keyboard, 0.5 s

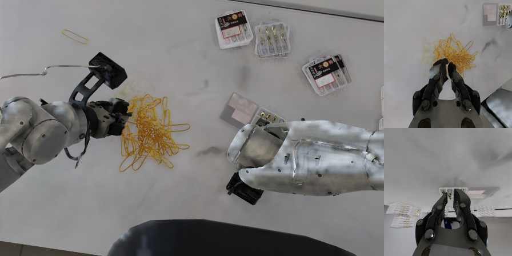R 158 1009 171, 17 94 28, -86 0 51, 13. L -139 962 205, 50 82 27, 76 -27 -59, 0. Camera 1028, 0 98 18, 100 0 0

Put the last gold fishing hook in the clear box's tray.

R> d4 r26 w4 z35 L> z48
